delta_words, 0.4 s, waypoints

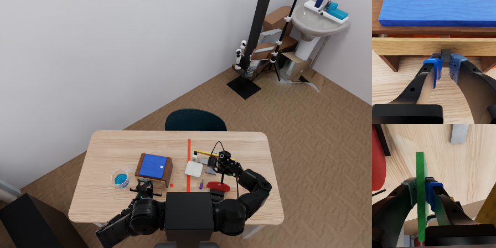R 198 1137 482, 23 97 10, 22 -15 96, 8. L -209 1189 433, 16 51 85, 98 0 -18, 10. Camera 1279, -1 82 57, 100 1 0

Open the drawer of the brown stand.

R away 3 tipleft 1 close 8 L left 11 near 50 tipaway 0 close 10
